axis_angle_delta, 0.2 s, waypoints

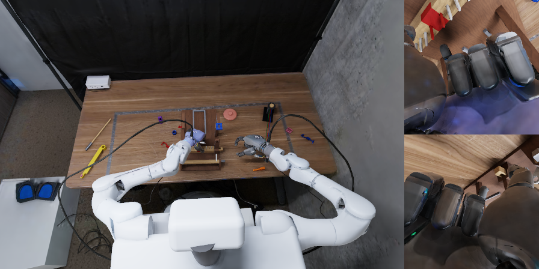R 450 -203 106, 0 41 -91, -100 -2 -1, 43, tips -64 -140 237, -62 -194 238, -27 -148 136, -6 -149 133, 15 -156 127. L 493 -17 71, -5 -10 -99, 100 -8 -4, 40, tips -57 147 230, -56 197 230, -23 156 128, -5 159 123, 14 165 116. Camera -113 17 1304, 48 -2 -87, -4 -100 0

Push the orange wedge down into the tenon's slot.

right position: -1.9 -2.9 0.2; rotation: -0.92 0.10 0.38 4.5; gripper: 3.6; thumb: 0.1 -0.3 0.0; index: 0.1 0.4 0.0; middle: 0.0 0.0 0.0
left position: 0.0 0.0 0.0; rotation: -0.91 0.02 0.42 0.1; gripper: 4.3; thumb: 0.0 0.0 0.0; index: 0.0 0.0 0.0; ring: 0.0 0.0 0.0
